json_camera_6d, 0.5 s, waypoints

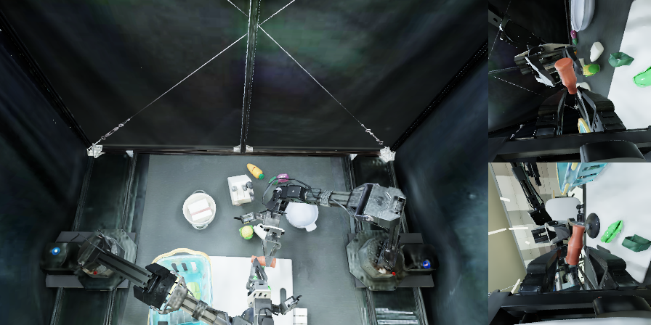R 72 308 1026, -26 94 -22, 2 23 97, 47. L 34 310 1030, -1 -77 64, -12 64 76, 19. Camera 1210, 4 -45 -89
{"right": {"position": [0.072, 0.308, 1.026], "rotation": [-0.966, -0.246, 0.079, 0.021, 0.230, 0.973], "gripper": 0.047}, "left": {"position": [0.034, 0.310, 1.030], "rotation": [0.993, 0.070, 0.095, -0.118, 0.639, 0.761], "gripper": 0.019}}

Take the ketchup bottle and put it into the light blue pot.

{"right": {"position": [0.072, 0.308, 1.026], "rotation": [-0.966, -0.246, 0.079, 0.021, 0.230, 0.973], "gripper": 0.030}, "left": {"position": [0.034, 0.310, 1.031], "rotation": [0.993, 0.070, 0.097, -0.119, 0.638, 0.761], "gripper": 0.008}}
